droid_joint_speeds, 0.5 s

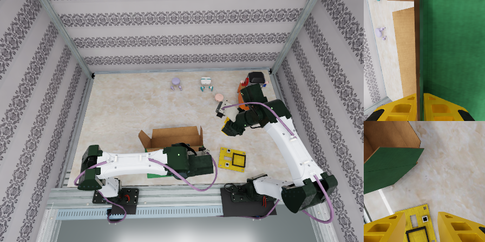R joints 16 70 75 -73 -22 -41, 225 -173 244, 23 47 -85, 89 -46 -1, 30. L joints -83 94 85 -76 -43 7, 140 10 212, 68 0 -73, -73 0 -68, 3. Camera -151 2 956, 49 0 -87, -2 -100 -1

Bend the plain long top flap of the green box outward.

[0.00, 0.00, 0.00, 0.00, 0.00, 0.00, 0.67, 0.19, 0.08, 0.13, 0.08, 0.16, 0.26, 1.00]
